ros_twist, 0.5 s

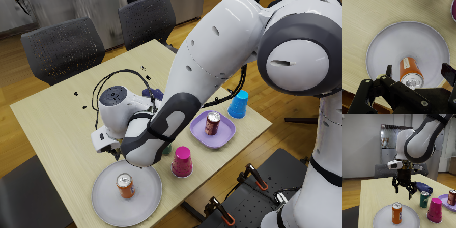R 489 221 142, 2 -1 -100, -87 -49 -2, 87. Camera 79 390 907, 48 -42 -77, -66 -75 0

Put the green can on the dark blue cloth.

twist: {linear: {x: 0.024, y: -0.134, z: 0.001}, angular: {x: 0.00, y: 0.01, z: 0.00}}
gripper: {position: 0.088}
